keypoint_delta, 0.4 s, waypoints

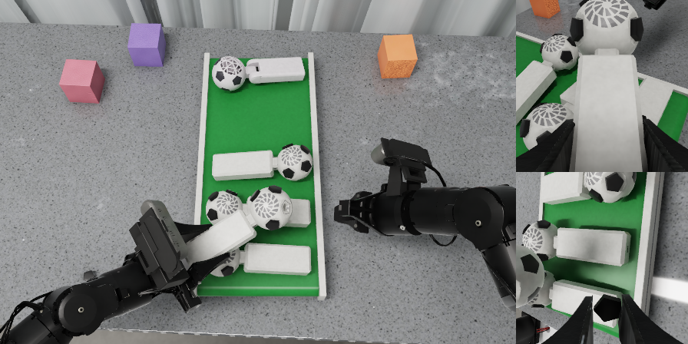R 125 689 254, -56 79 27, 83 56 9, 18. L -73 705 212, 76 46 46, 50 4 -86, 44. Camera 850, -1 91 42, 100 1 0

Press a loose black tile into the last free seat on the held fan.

R474468497473465507457470507 L502499502480496538524501462
